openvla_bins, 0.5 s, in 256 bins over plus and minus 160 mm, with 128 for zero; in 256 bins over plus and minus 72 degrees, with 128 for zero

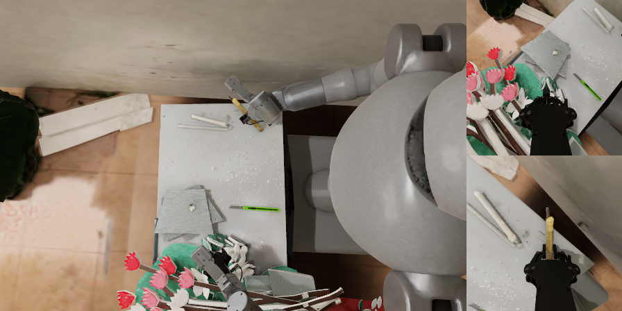R 52 -148 1306, -17 -4 98, 75 -65 10, 17. L -67 303 1099, -39 -29 88, 74 -67 11, 0. Camera 1283, 0 -15 -99

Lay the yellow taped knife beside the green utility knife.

131 149 98 128 127 121 14 128 128 128 128 128 128 0
